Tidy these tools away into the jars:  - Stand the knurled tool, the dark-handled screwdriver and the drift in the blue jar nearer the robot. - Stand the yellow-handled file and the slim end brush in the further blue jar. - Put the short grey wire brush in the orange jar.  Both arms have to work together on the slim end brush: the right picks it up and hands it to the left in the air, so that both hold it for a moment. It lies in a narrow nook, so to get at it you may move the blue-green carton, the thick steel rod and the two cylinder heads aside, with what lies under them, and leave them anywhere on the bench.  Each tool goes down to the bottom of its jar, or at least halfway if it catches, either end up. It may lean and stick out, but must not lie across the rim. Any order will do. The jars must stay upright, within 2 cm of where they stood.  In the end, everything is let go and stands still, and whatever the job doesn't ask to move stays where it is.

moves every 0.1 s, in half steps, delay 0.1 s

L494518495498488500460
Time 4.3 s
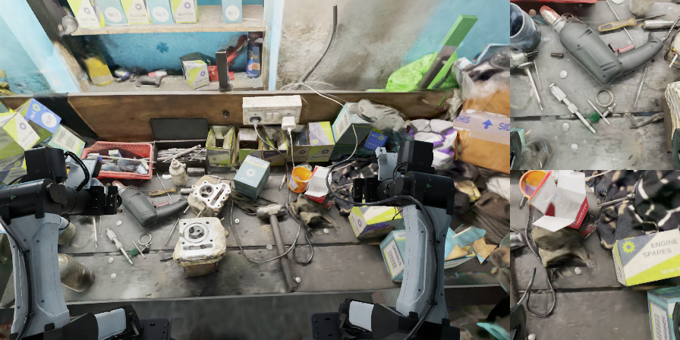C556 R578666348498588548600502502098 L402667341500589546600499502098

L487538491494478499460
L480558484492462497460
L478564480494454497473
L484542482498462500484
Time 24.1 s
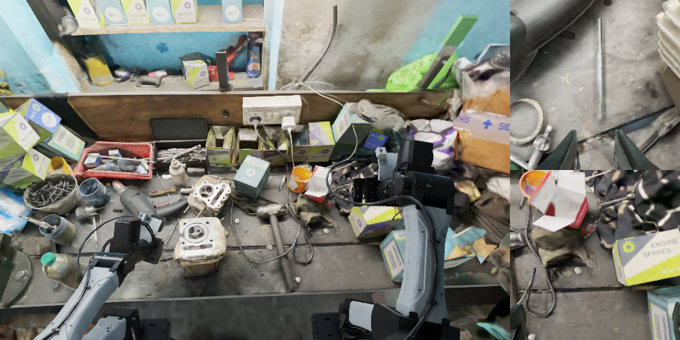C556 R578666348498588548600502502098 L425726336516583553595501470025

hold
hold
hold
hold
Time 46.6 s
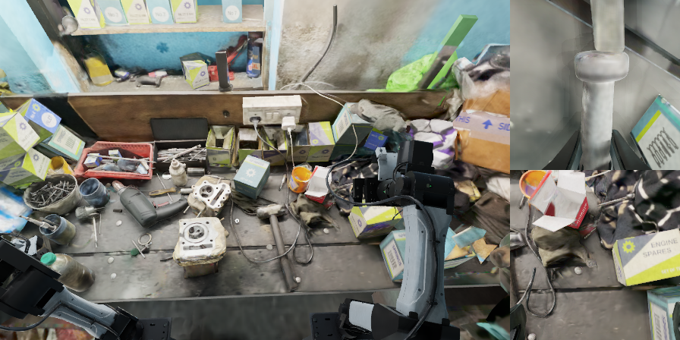C556 R578666348498588548600502502098 L344734315509599508583488555019

L474374519493496505490
L482370518493498505490
L484370514493500507490
L483374506496500516490
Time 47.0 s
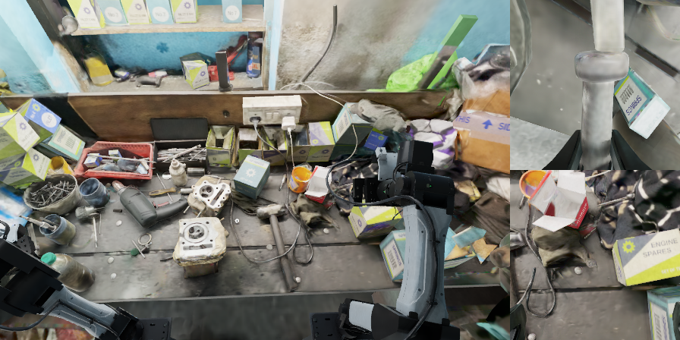C556 R578666348498588548600502502098 L343714316513599503581488557019

L482380502499498524490
L482388496501500532490
L483386492502504538490
L481382490499510548490
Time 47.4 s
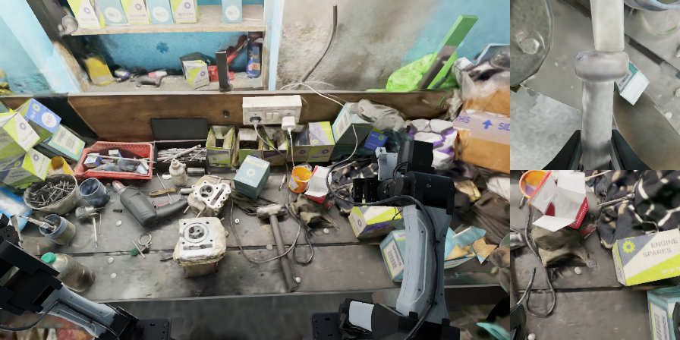C556 R578666348498588548600502502098 L340700316508600501581493558019

L481372488498516556490
L483376490492524557490
L485386490486530555490
L487402491481534550490
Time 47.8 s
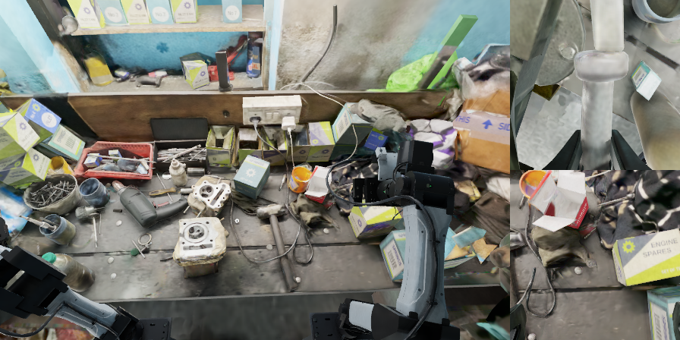C556 R578666348498588548600502502098 L337687316487599499585511552019

L491410489475534546490
L491416491471536541490
L491418493472538539490
L492424495468538537490
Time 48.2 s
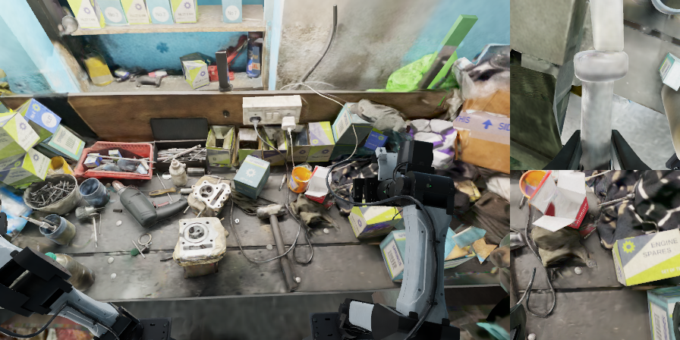C556 R578666348498588548600502502098 L336680317471595491589530533019

L494430495466538535490
L496434498464538532490
L496436498463536530490
L494438497463536530490
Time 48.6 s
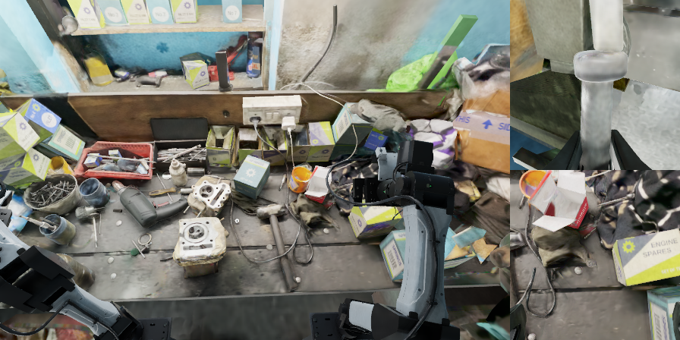C556 R578666348498588548600502502098 L335676318461590484590541512019

L494442499461536528490
L494448501459536526490
L494452503457534524490
L493456505455534521490
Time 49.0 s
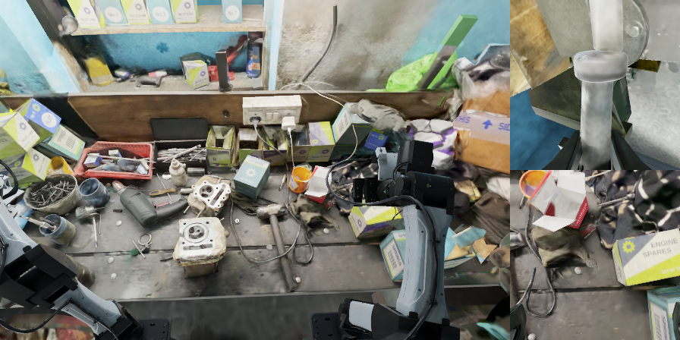C556 R578666348498588548600502502098 L335672320450583476586548486019

L491460507454532521490
L493462509454532519490
L493462509454530519490
L493466511452528519490
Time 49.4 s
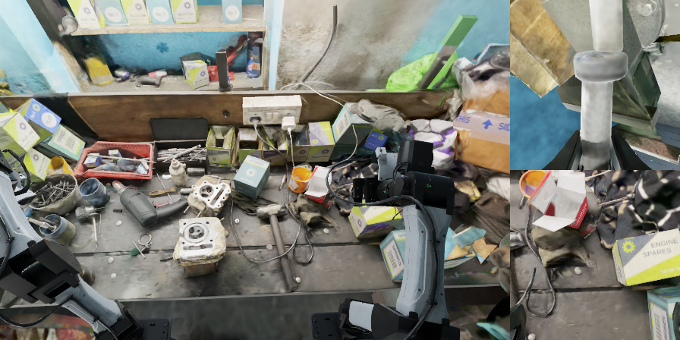C556 R578666348498588548600502502098 L335670323440573469578546458019

L493468513450528519490
L492472515448526519490
L492474515448524519490
L492480517448520521490
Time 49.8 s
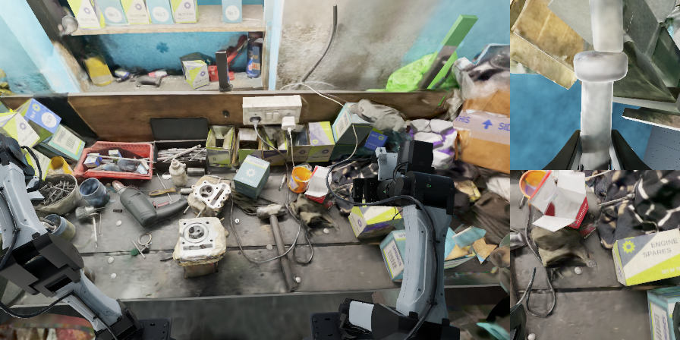C556 R578666348498588548600502502098 L334669327432563463568538438019

L492484517450518521490
L490488515455514521490
L491488513464510520490
L491486511472506521490
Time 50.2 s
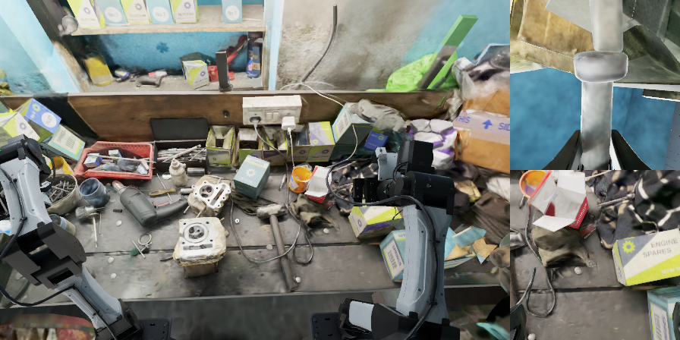C556 R578666348498588548600502502098 L333672331426551456561524424019

L493482507480506518490
L495484506484504516490
L498484504488504515490
L499488506489504513490
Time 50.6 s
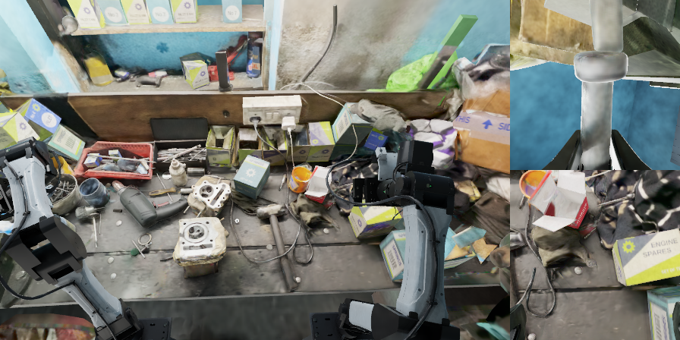C556 R578666348498588548600502502098 L332673332423544453559519421019

L499492506489504511490
L499488506491504511490
L500484504493504511490
L500480504495504512490
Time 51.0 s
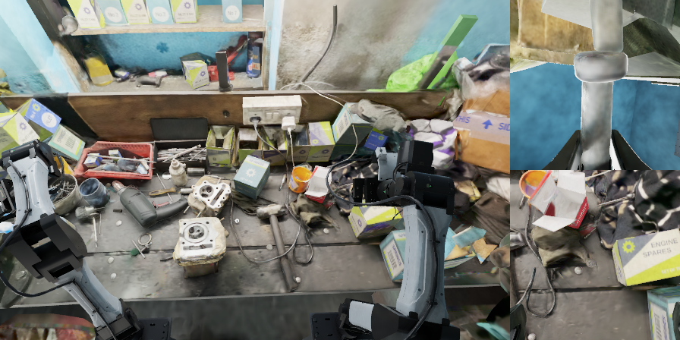C556 R578666348498588548600502502098 L332675332423542452558516420019

L500478504495504512490
L500476502497504512490
L500478502497504512490
L502480500497502510490
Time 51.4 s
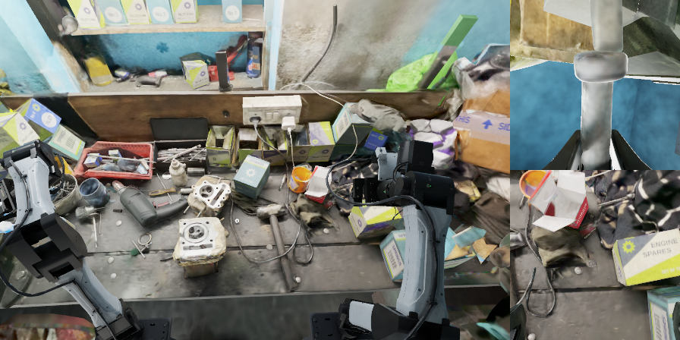C556 R578666348498588548600502502098 L332675333422540452558516420019

L502480498497502508490
L500482498
L500486498
L502490496
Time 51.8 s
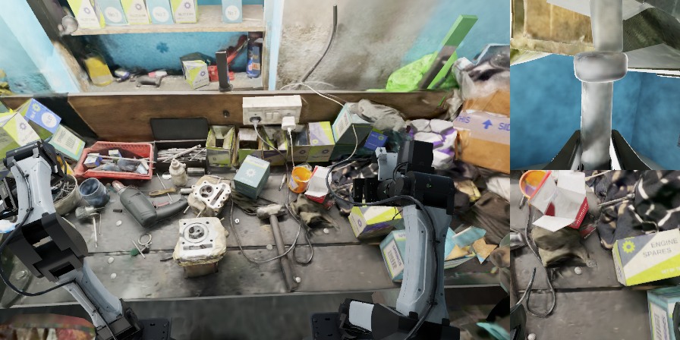C556 R578666348498588548600502502098 L331674334420536452556516419019

L502492496
L502492498
L502494496
L502494498
L502494498
hold
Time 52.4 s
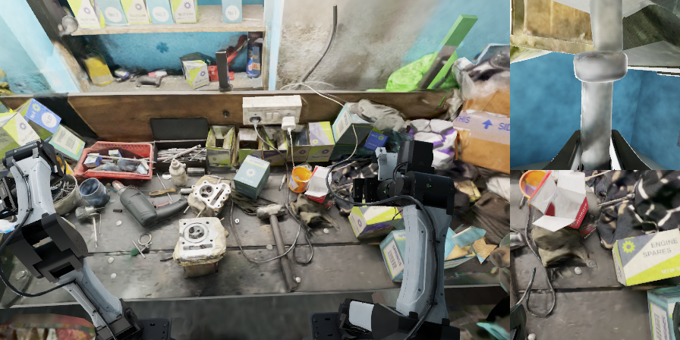C556 R578666348498588548600502502098 L331673333420536452556517419019

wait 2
L504500504
L507500509
L506518515496502500490
L502536520492502501490
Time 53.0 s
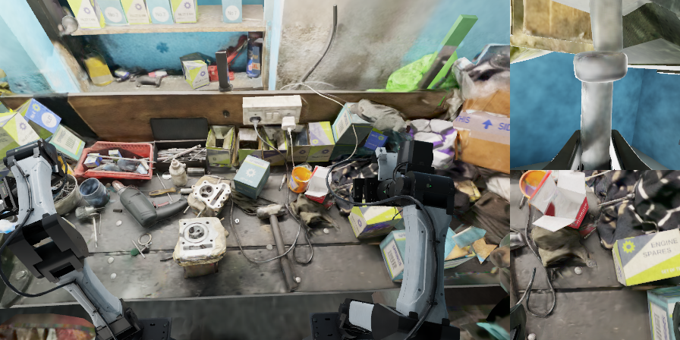C556 R578666348498588548600502502098 L333673333420536453555516418019

L500558520484504500490
L498574520480504500490
L500582520478506500490
L500582520476506497490
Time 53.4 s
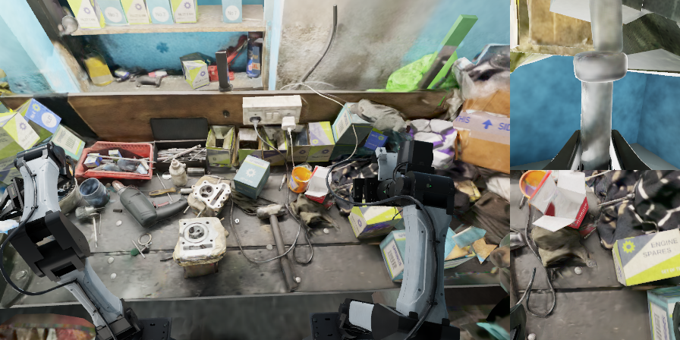C556 R578666348498588548600502502098 L334678336418534454553514416019

L502578518476506497490
L500572516478506498490
L501564514480504498490
L499556512480504496490
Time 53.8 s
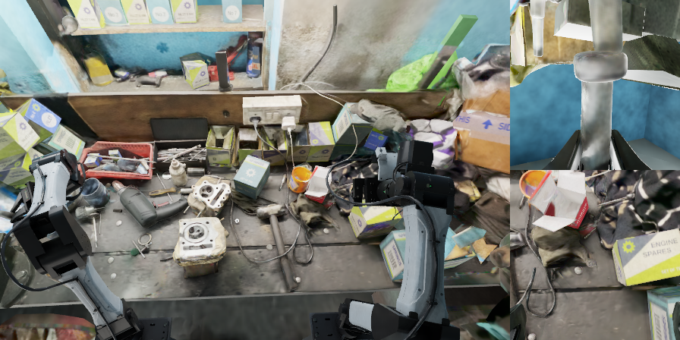C556 R578666348498588548600502502098 L335686338416531455550510414019

L497552512482504498490
L497550510484504498490
L499548508484502496490
L499544508484502496490
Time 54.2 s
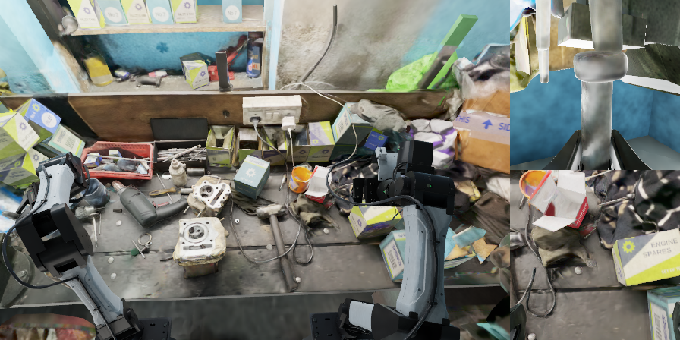C556 R578666348498588548600502502098 L335690339415529455549508413019

L497544510486502497490
L497546510488502499490
L497544508486502499490
L499540506486502497490
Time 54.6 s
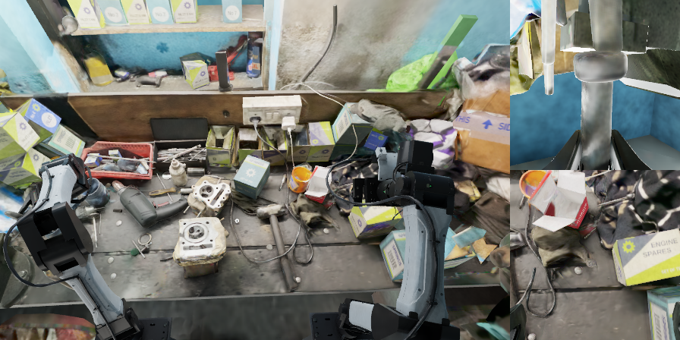C556 R578666348498588548600502502098 L335692340415529456548508413019

L498534504486500497490
L498532504488500497519
L495532506490500497519
L496530504490500497515
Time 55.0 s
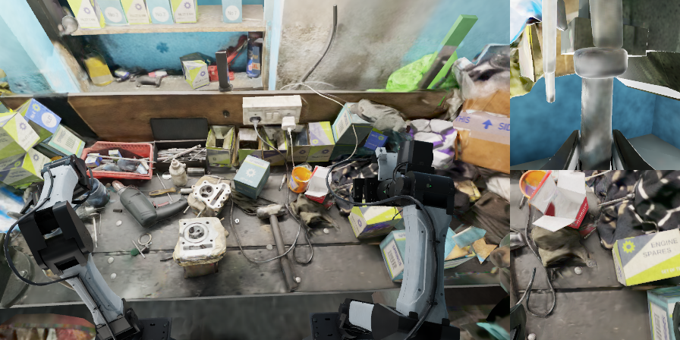C556 R578666348498588548600502502098 L335693340415528456548507412028

L498528504490500497500
L500518500494500497500
L500510500
L500504498
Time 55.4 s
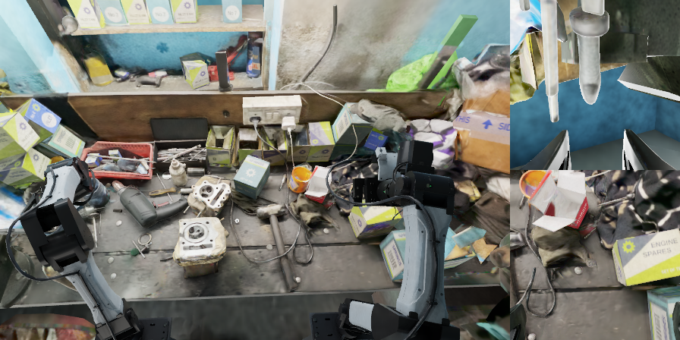C556 R578666348498588548600502502098 L335696341415527455548503412036

hold
hold
hold
hold
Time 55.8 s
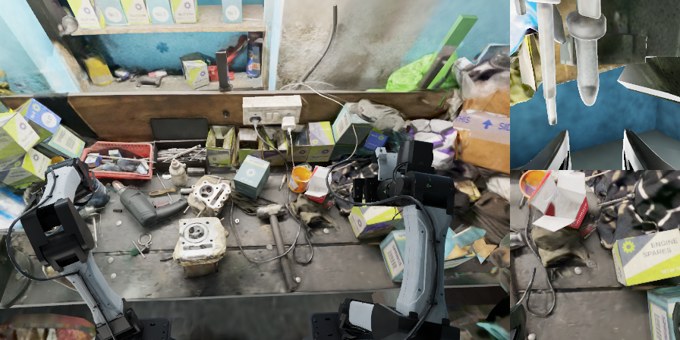C556 R578666348498588548600502502098 L335696341415527455548502412036

hold
L520508520510498503500
L542516541519498506500
L538516544525496509500
L547500531534494504500
L557482512533490495500
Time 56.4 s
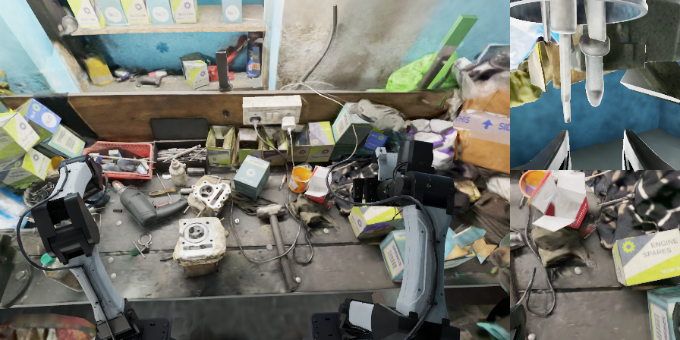C556 R578666348498588548600502502098 L341699345414526456546502411036

L557486510545486493500
L553498516561484494500
L545500511567478495506
L544490507567476495506
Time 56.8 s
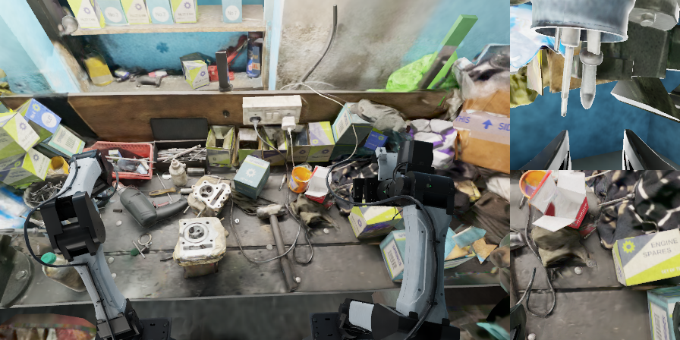C556 R578666348498588548600502502098 L349700347417535457550514414037

L544488507567472495500
L545490511567472495500
L545492515567468495500
L546492519567466495500
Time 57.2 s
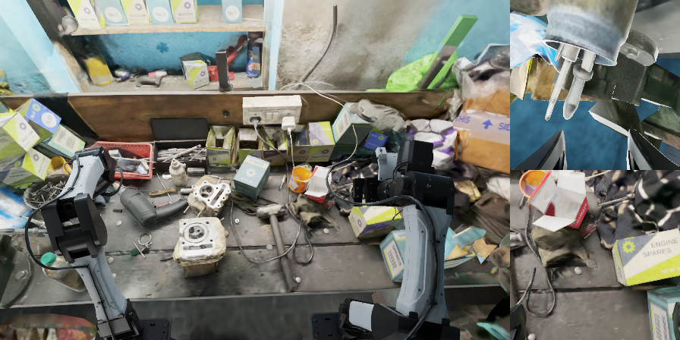C556 R578666348498588548600502502098 L354702348422548459559533426041

L546494521567464495500
L548498519565462495500
L548498519563460495500
L548498521563458495500
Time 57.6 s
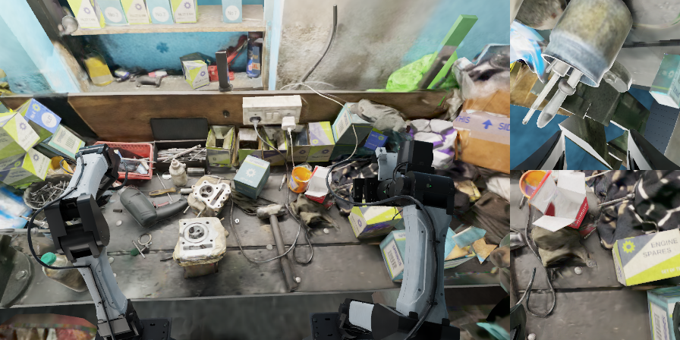C556 R578666348498588548600502502098 L361705350429559461569548446041

L550496525563456495500
L550496525561456494500
L551494528559454494500
L551496528557454492500
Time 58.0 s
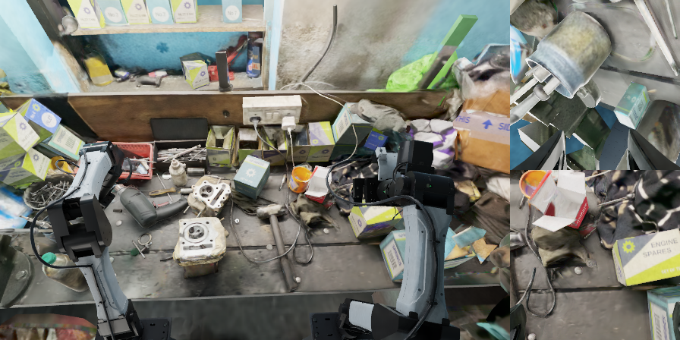C556 R578666348498588548600502502098 L366708353436568463577556469041

L551494532557452492500
L551494530553452492500
L553492534553450494500
L553494534551450493500
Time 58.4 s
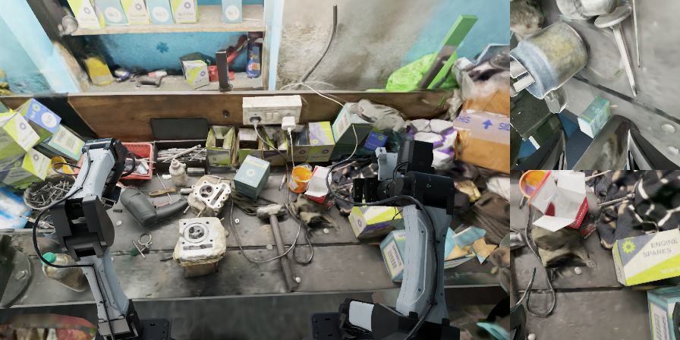C556 R578666348498588548600502502098 L374709356445578468582558501041

L553494534549450491500
L553496534549450491500
L553494534547448491500
L553492534547448491500
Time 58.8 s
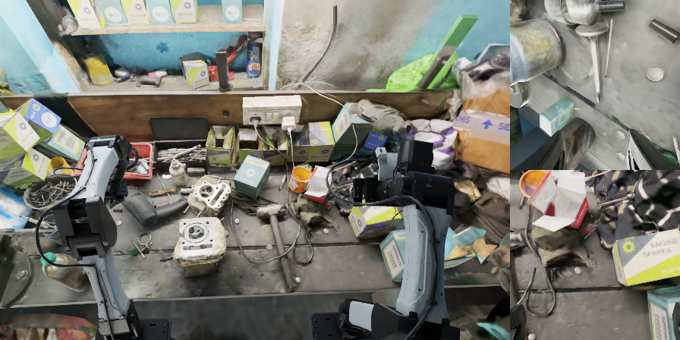C556 R578666348498588548600502502098 L380710360452583472580554526041

L553490534545448489500
L553488532545448489500
L553486532545446489500
L553484532545446489500
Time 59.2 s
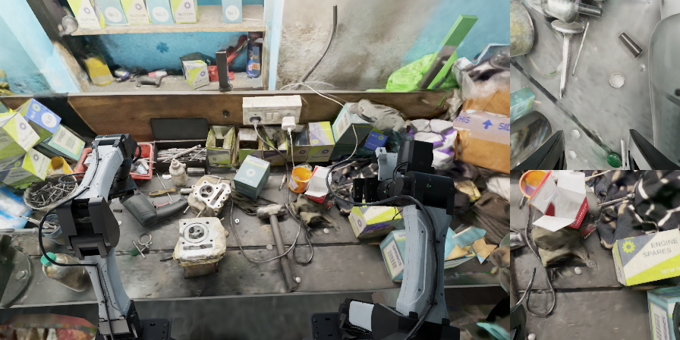C556 R578666348498588548600502502098 L388712364461589479570544555041

L551480530543446489500
L551478530543446489500
L549476529543446489500
L549474529544446487500
